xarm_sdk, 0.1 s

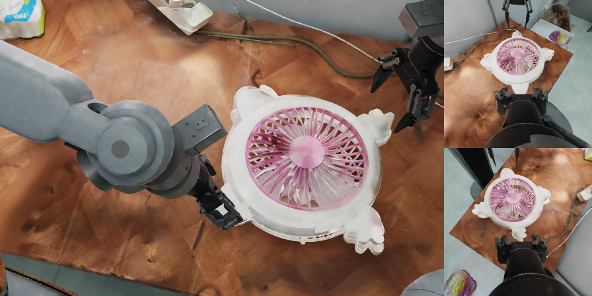R 619 -200 136, -17 20 -97, 74 67 1, 81. L 379 -18 129, 33 -28 -90, -64 -77 0, 87. Camera 16 -161 986, 45 19 -87, 39 -92 0
right.set_servo_cartesian([619.3, -199.6, 136.4, 179.4, -15.0, 132.4])
right.set_gripper_position(675)
left.set_servo_cartesian([379.4, -18.5, 129.0, 179.8, -25.3, -39.6])
left.set_gripper_position(728)

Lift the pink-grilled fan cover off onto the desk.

right.set_servo_cartesian([615.5, -199.4, 114.0, 180.0, -14.9, 132.6])
right.set_gripper_position(672)
left.set_servo_cartesian([380.3, -21.7, 107.0, 179.6, -25.1, -39.3])
left.set_gripper_position(718)
